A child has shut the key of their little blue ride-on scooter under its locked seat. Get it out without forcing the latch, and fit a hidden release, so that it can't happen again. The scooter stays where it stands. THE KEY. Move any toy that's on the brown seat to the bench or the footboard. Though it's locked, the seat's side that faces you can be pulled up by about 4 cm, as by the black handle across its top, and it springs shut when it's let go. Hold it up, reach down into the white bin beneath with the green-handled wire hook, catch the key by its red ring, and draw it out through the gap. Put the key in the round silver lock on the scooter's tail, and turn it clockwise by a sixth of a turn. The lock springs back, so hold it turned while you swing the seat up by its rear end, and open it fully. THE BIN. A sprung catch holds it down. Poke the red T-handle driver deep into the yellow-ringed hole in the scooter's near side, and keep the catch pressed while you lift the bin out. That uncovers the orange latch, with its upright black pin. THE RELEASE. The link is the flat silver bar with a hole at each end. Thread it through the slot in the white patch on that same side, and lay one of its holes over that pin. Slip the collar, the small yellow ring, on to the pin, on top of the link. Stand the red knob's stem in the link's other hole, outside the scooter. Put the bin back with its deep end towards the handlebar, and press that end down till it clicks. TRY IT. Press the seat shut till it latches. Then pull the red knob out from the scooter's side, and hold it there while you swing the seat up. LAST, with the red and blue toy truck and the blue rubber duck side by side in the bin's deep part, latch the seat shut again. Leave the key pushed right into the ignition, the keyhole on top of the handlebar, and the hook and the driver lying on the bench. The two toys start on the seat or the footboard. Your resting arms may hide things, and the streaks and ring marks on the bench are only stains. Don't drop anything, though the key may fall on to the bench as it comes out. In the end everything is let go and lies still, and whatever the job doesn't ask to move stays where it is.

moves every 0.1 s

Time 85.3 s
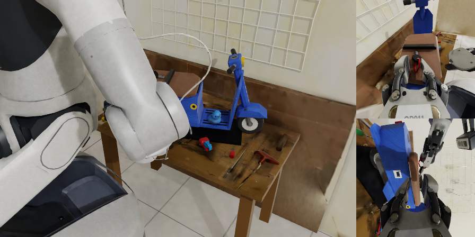C533 R469626485494499600508400500029e483573363 L473617506596526497494512401027e363548542

hold
hold
hold
L500500500500500500473
L500500500500500500473
L500500500500500500485
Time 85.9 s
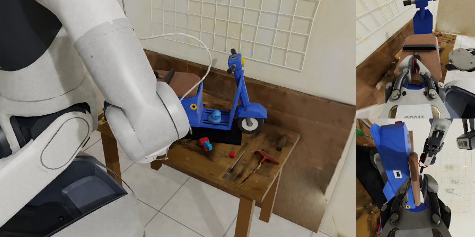C533 R469626485494499600508400500029e483573363 L473617506596526497494512401004e363548542

hold
hold
hold
L500488500
L500476500
L498474500501502501497
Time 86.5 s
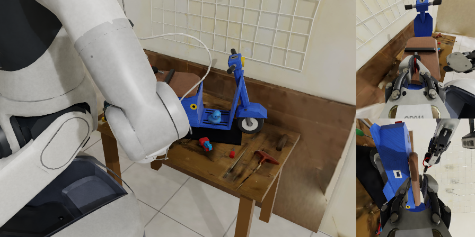C533 R469626485494499600508400500029e483573363 L473612506596527497493512401004e361544544

L495479500501504503497
L493487500502509508497
L493492499503513512497
L492493502505513512497
L491494502505513512497
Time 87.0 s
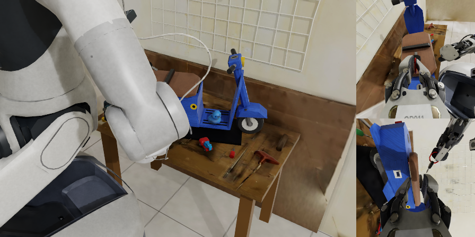C533 R469626485494499600508400500029e483573363 L468608506587545481472513405004e358532550

L490496502504513513497
L491495503504513512497
L491495504504513512497
L491495504505513512497
L492495504505513512497e502491503
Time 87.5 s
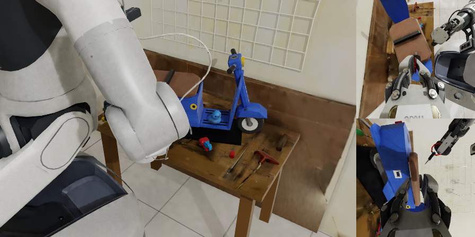C533 R469626485494499600508400500029e483573363 L462607506565567465446509416004e358522553

L492496503504514512497e505494503
L493497505504513512497
L494498505505513512497
L495499503506514510497
L496500503507514508497
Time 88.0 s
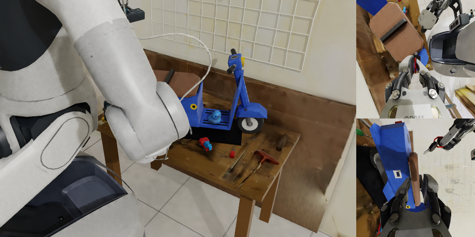C533 R469626485494499600508400500029e483573363 L456606507538582458425501434004e364519555

L497501502509514505497
L497502502511515503497
L496503501511516503497
L496503500510516503497
L497503501510516503497
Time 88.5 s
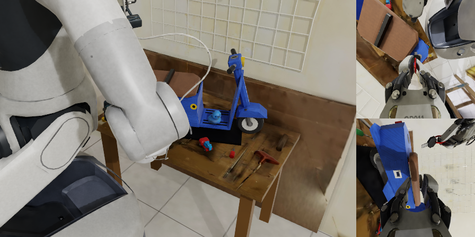C533 R469626485494499600508400500029e483573363 L453608508521592466409506459004e372518556

L497504501511516503497
L497504500511516502497
L496504500510517503497
L496504499510517503497
L497504500511516503497
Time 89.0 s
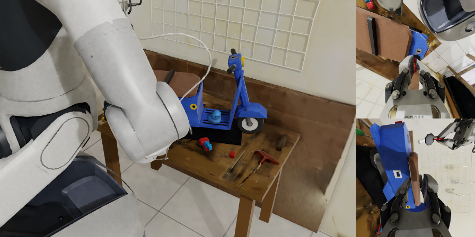C533 R469626485494499600508400500029e483573363 L451610509508598481401506489004e382516555

L496504499511516503497
L496504499510517503497
L496505499510517503497e528484496
L497505499511516503497e531480494
L497505501508510502497
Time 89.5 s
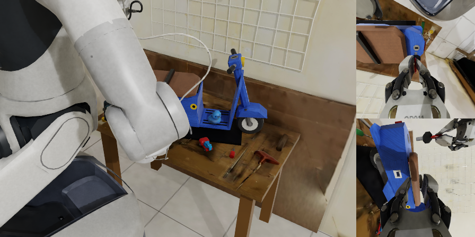C533 R469626485494499600508400500029e483573363 L449612509500600498402500517004e394511553

L498507500503504501497
L498508500e511490497
L498508500500501501497e514486496
L499506504502502500497
L500504503
